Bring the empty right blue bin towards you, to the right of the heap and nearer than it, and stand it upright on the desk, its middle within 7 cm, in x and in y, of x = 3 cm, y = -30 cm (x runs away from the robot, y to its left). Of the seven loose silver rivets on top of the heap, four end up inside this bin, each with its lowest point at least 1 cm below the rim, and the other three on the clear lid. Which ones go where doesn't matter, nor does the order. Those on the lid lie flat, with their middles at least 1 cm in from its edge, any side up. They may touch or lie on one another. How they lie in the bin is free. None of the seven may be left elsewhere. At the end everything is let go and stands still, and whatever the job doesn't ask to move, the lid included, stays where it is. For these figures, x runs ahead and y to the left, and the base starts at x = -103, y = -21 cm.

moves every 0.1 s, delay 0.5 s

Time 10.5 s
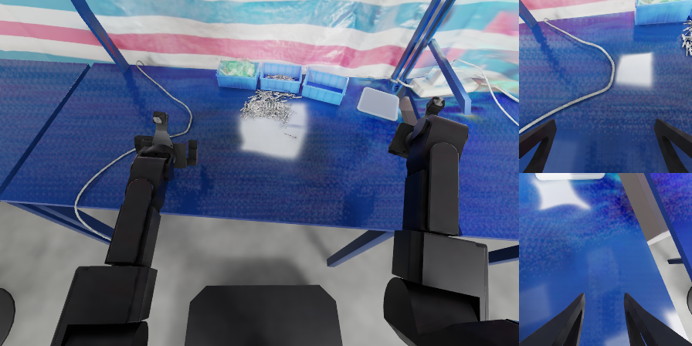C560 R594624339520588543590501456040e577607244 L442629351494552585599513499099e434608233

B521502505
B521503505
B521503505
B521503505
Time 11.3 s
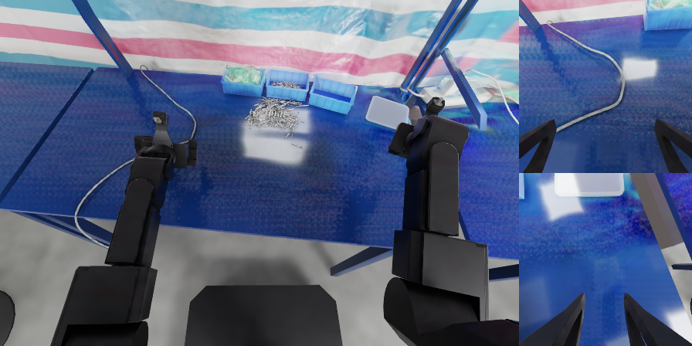C560 R590623340520588543590501457040e574606245 L438628350493552585599513501099e432607232

B520502505
B520503505
B520503505
B521503504
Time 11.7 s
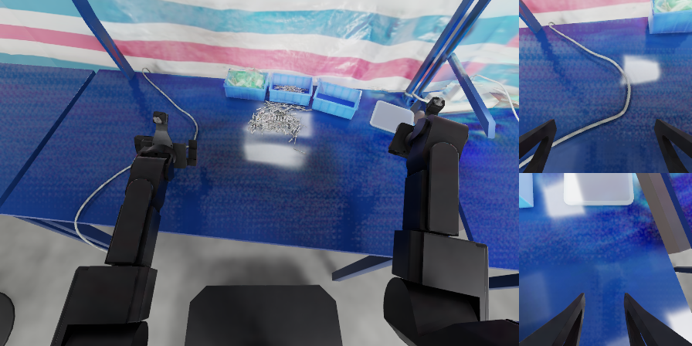C559 R600621340520588543590501456040e583604245 L448626351494552585599513500099e440605233

B521502504
B521502505
B521502505
B520502505
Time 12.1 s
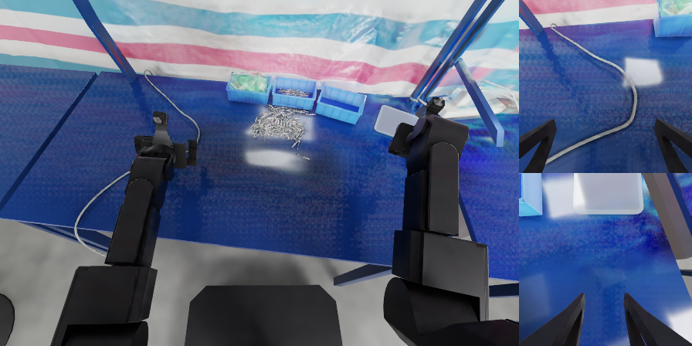C559 R593624341520588543590501456040e577607246 L441629352494552585599513500099e434608234

B520502505
B520502505
B520502504
B520502504
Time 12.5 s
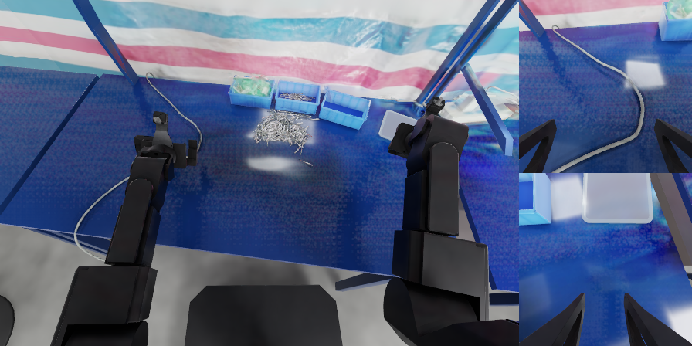C560 R592625340520588543590501457040e576608245 L440630350493552585599513500099e433609232

B520503505
B520503505
B521503505
B521502505
